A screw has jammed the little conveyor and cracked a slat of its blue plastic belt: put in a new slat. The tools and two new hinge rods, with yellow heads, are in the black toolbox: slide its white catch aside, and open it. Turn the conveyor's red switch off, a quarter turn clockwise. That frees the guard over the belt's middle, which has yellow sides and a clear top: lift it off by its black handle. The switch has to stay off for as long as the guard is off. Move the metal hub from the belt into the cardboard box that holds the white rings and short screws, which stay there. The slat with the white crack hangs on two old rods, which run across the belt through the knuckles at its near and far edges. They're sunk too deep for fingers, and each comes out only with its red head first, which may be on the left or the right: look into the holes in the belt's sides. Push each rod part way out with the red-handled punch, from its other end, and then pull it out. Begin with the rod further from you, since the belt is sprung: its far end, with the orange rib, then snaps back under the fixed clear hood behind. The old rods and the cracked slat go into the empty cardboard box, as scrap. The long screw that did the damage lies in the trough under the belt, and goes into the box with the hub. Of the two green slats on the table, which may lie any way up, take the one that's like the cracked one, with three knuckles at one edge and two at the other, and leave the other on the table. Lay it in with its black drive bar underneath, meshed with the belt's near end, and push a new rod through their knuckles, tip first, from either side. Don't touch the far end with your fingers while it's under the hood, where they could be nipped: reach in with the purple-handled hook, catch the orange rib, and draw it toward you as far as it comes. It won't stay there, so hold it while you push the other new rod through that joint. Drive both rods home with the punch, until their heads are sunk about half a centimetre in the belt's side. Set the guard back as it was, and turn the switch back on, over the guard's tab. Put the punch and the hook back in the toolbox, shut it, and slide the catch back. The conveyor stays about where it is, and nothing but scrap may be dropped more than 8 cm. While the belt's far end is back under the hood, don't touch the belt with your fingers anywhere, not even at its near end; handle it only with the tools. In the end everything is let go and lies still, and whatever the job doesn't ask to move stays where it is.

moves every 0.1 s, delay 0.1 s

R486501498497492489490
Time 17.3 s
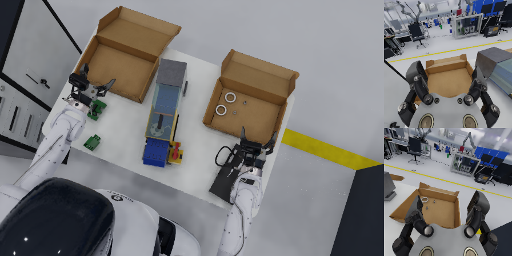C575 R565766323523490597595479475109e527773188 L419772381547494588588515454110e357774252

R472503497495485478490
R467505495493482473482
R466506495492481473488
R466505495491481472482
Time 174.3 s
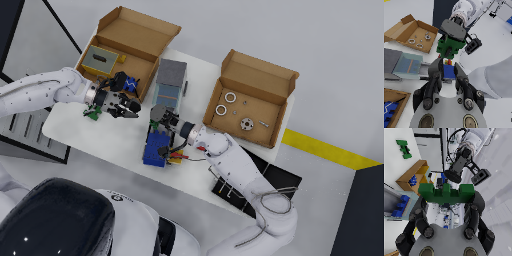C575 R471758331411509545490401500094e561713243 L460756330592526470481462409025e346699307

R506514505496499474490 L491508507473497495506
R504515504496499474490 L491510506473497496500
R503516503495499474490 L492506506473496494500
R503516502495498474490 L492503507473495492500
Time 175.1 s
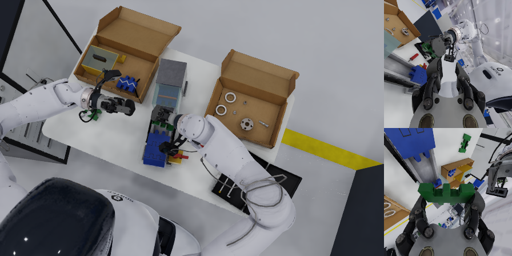C575 R478776334445574538424436514094e552696253 L454757333595484473474412460032e345724305

R502525505495499473490 L492509504473497495506e497523491
R500524504495498473490 L492510503473497495500e495525487
R497521504495498475490 L491506504473497493500
R496521504495499475490 L491505505473497494500
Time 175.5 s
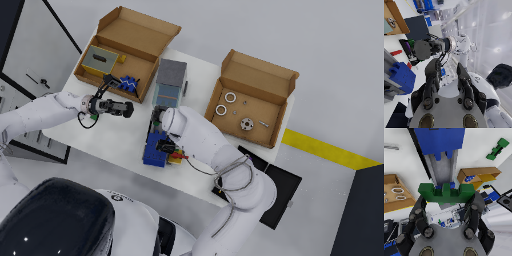C575 R479785336477592531406470517094e537691264 L451758335594468486467406496038e344731302

R489529505496499478490 L492507504473497495500
R483537506496499481490 L492506502473498494500e492514486
R488528501497499490490 L495504500485499496500e494511489
R493511499499499497490 L497501499496499499500
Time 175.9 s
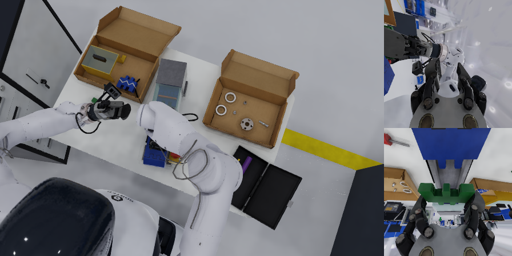C575 R476796339504596526402499518094e519694273 L448760336591458503459413528038e342736298

hold
hold
R499501499
R499501499
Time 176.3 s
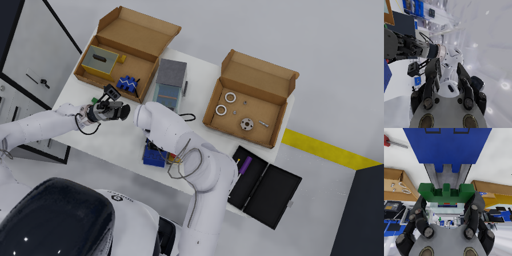C575 R475797339505596526402501518094e516696274 L448760336591458504459414529038e342737297

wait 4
R500513499499500500490
R500526499498500500490
R500527497
R499519498
R498509495
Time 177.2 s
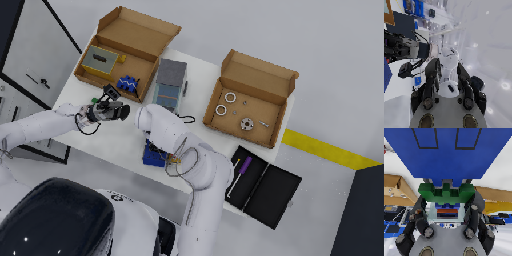C575 R475806338506597524402501518094e515700275 L448760336591458504459414529038e342737297

R497503489
R497500487e500491499
R498501488e498490499
R500501493
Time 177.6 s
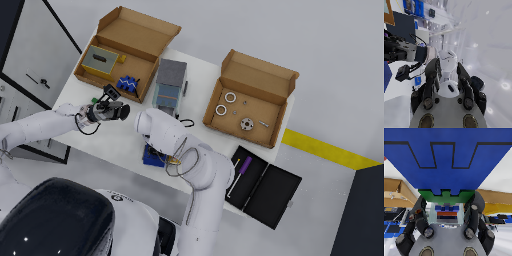C575 R474807335505597524402501518094e515700275 L448760336591458504459414529038e342737297

R500501497
R499500498
R499500498
R499501498
R500501498
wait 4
R500500499500501500517
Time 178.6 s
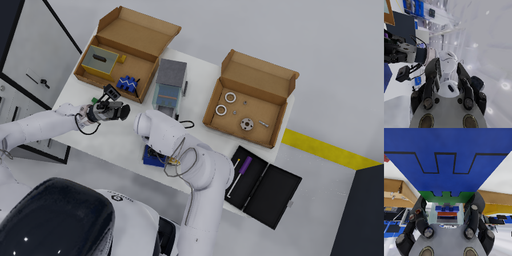C575 R474807334506597524402501517094e514699275 L448760336591458504459414529038e342737297

R500500499500501500517
R499500500500500500513
R500499503
R500499503
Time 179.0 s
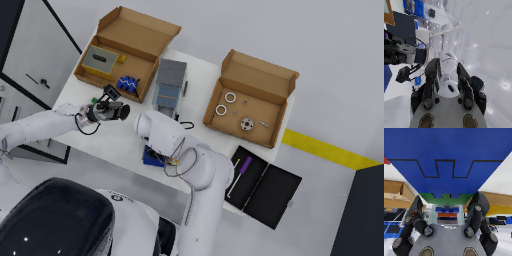C575 R474807333506597524402501518109e514699275 L448760336591458504459414529038e342737297

hold
hold
R500484501
R500469500
R510461495499502501500
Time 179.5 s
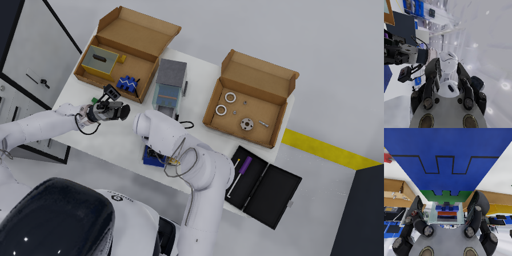C575 R474804333506597523402502518109e515696274 L448760336591458504459414529038e342737297

R520462488497503502500
R538475477494506503500e525465482
R548486469493507503500e530469478
R558496464492508502491
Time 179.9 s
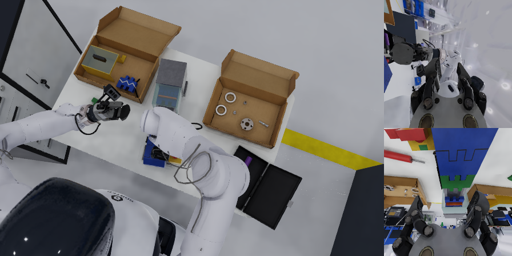C575 R483793326503598517403499523109e523685269 L448760336591458504459414529038e342737297

R556500463491508503491
R556507462491508503473
R556511463492508503478
R556514461491509503465
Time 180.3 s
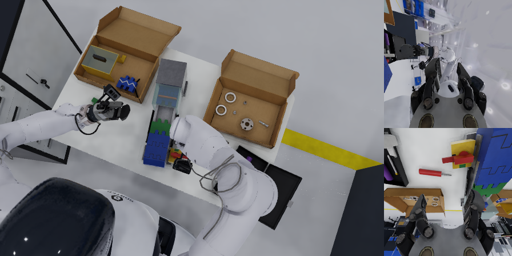C575 R505794311500600505405498533087e537680260 L448760336591458504459414529038e342737297

R555515462491509503476
R555516462491508503465
R557517460491508503476
R557519461492508503466
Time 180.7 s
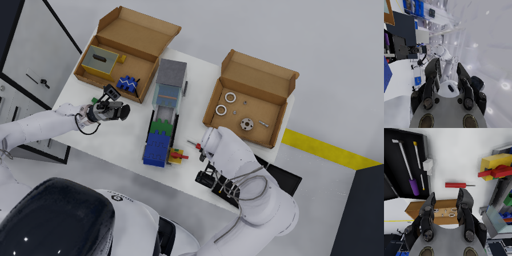C575 R526800296494600492410498543045e549681251 L448760336591458504459414529038e342737297

R556521462492509502478
R548528465493507502488e521521484
R542533469494505502500e518526488
R523521481496504501500
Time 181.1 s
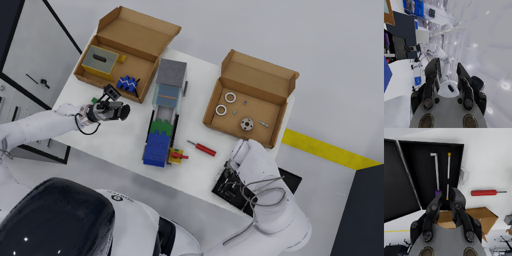C575 R547810283490598484414500551017e556686244 L448760336591458504459414529038e342737297

R509507492
hold
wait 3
R499505498507500497500
R498510496513500493500
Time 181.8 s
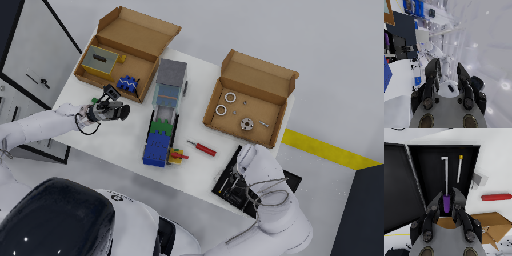C575 R551814280491598484415501553017e559690242 L448760336591458504459414529038e342737297

R496511491514500492500
R496511492514499491500
R495511491514499491500
R494512490513500492500
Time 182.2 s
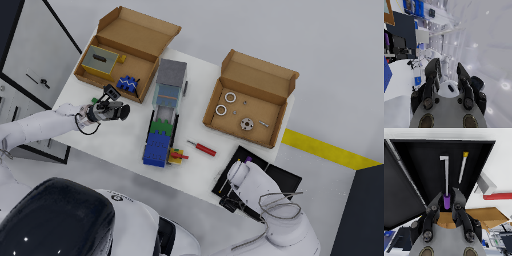C575 R550818279504600505415501553017e563691235 L448760336591458504459414529038e342737297

R495517491507500496500
R496520494
R499512499500500500484
R499504500499499500484
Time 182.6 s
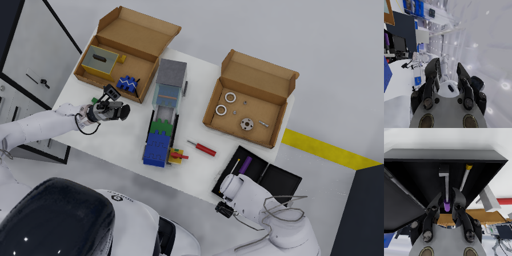C575 R549824276509599514415500553013e565696233 L448760336591458504459414529038e342737297

R499501500500499500493
Re501502498
hold
hold
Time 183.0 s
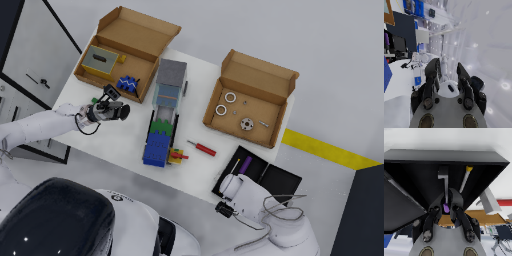C575 R549824276509599514415501552005e565696233 L448760336591458504459414529038e342736297

hold
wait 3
R500492500 L504503501513506510500
R500484500 L508505501526511521500
R498464504500499500496 L507501508533511523500
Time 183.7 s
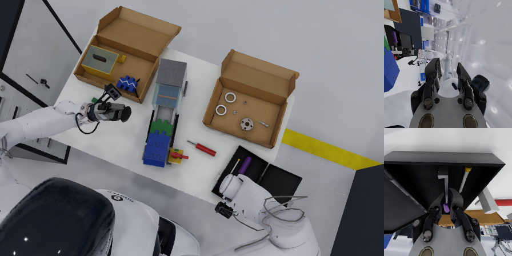C575 R549823276509599514415500552005e565695232 L449762335595468493470407521038e342734299

R495449507500497500496 L508500506533511522500
R482441520502489501496 L509500506536509519500
R472442528502482502496 L508498506538508515500
R465446533502478502496 L509499503539508513500e499490502
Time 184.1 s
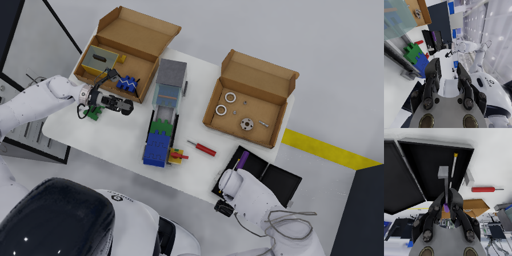C575 R543804279505599513410499543005e564683227 L452765337596508473501404474038e342725303

R463450535502478501496e482472508 L509500503539508511500e498493500
R458459537502475502496e481479516 L510497503539509506500
R453465540502471503496 L509498502540511504500
R452473542501470502496 L509498501540512503500
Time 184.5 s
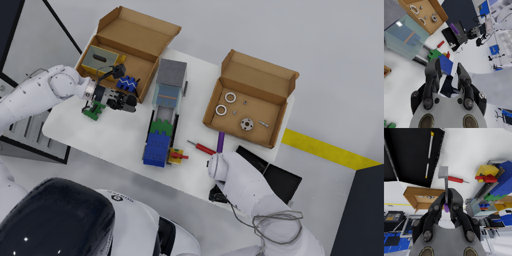C575 R526787292495599514401494510005e556672232 L455768339589538476508435425038e342722303

R449478544501469502496 L509498501539512502500
R447484543501469503496 L509498501538515499500
R447485542501469503496e475509537 L509499500537518498500
R446485542501469503496e474514537 L509501500536519499500
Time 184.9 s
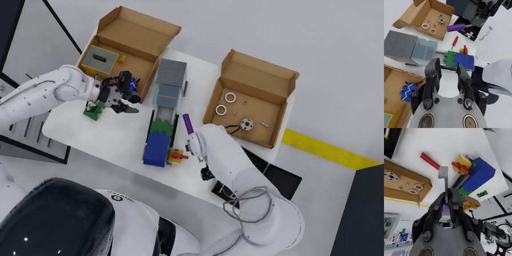C575 R505778308485598510407489465005e545670246 L457769341584552485491488401038e342720303

R445485543501470504496 L510501499536520499500
R467491527501483502496 L510501499533523500500e509510504
R490497511501496500496 L509502499530526501500e513508508
L511501502530527502500
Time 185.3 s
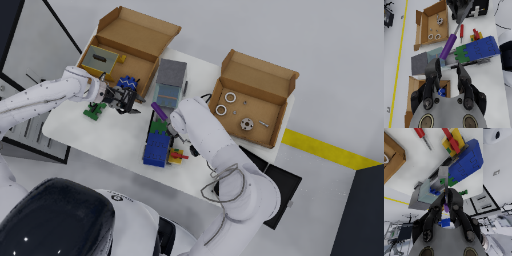C575 R489774321478597505423486437005e536674257 L461769342580559487459537416038e345722305

L512502502531526503500
L519499497520517501500
L523500493508508500500
L515500495502503500500e510494507
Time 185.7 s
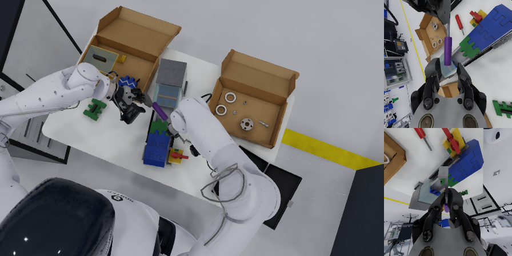C575 R489774321478597505423486438005e536674257 L467770342574566486438559449038e351723309

L505500499e503493503
L499501502
L499501502
hold
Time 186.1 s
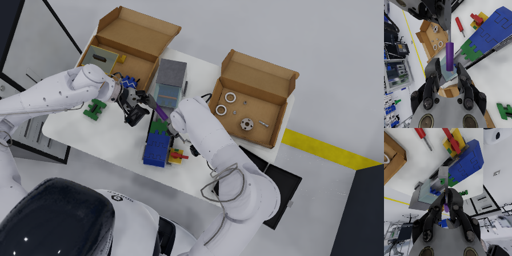C575 R489774321478598505423486437005e536674258 L470770341574566485437560451038e353722311

hold
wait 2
L511512498
L521523495499500501500
L521525491
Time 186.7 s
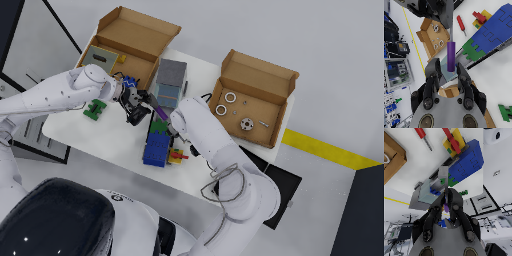C575 R489774321478598505423486437005e536674258 L473772341574566486437560451038e355722311

L516519494
L509510498500500500471e508498504
L503504498500500500471e503495502
L500500500500500500481
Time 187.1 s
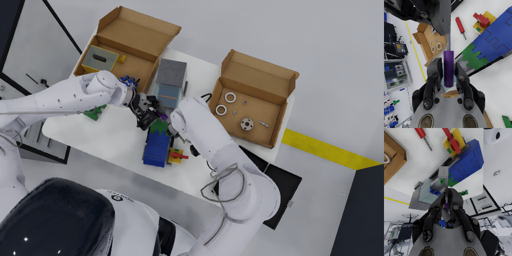C575 R489774321478598505423486437005e536674258 L478778339573566485436559450027e360725313

L500500500500500500486
L500500500500500500486
L500500500500500500486
hold
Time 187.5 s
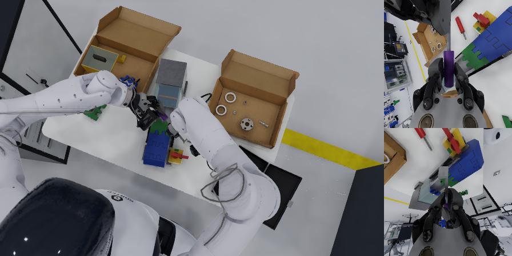C575 R489774321478598505423486437006e536674258 L478778339573567485436559450024e360724313

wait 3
R500500500500500500516
R500500500500500500516
R500500500500500500513
hold
hold
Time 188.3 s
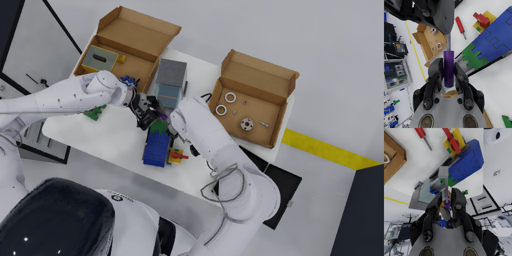C575 R489774321478598505423486437020e536674257 L478778339573567485436559450024e360724313

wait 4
R506483498
R511465497
R529467492497512501500
R543480485493524502500
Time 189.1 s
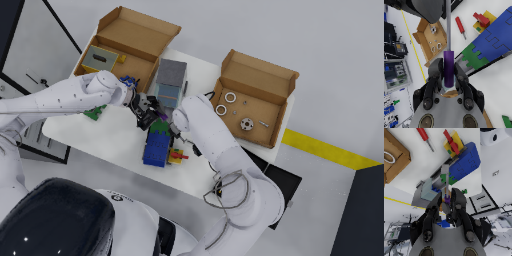C575 R493766320479598504421485440020e538671254 L478778339573567485436559450024e360724314

R551501480490528502500 Le501492502
R549513480490528502500 Le501490502
R545531480491525501500e527520487 L495501494492494489490
R542544481492522502500e526527492 L492502487484487477490
